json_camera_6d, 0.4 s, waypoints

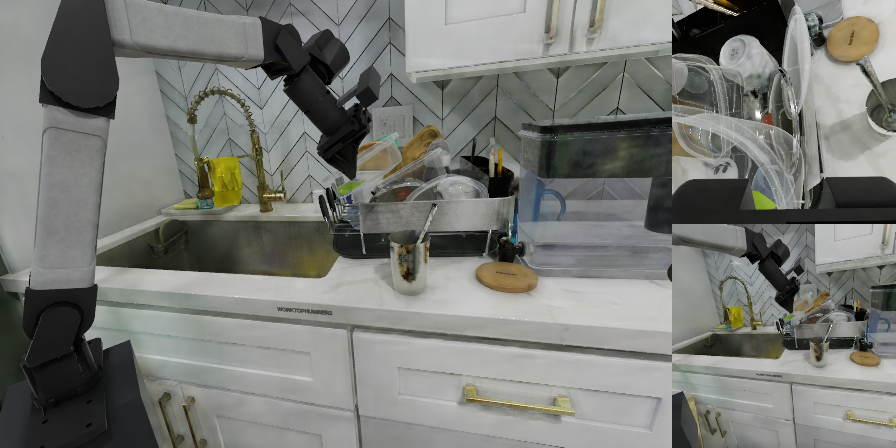R 28 -101 635, 66 60 46, -14 69 -71, 12. Camera 543, -8 -95 -32
{"arm": {"position": [0.028, -0.101, 0.635], "rotation": [0.742, -0.403, -0.536, -0.139, 0.690, -0.711], "gripper": 0.012}}

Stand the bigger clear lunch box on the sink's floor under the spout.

{"arm": {"position": [-0.036, -0.153, 0.629], "rotation": [0.768, -0.371, -0.521, -0.058, 0.771, -0.634], "gripper": 0.000}}
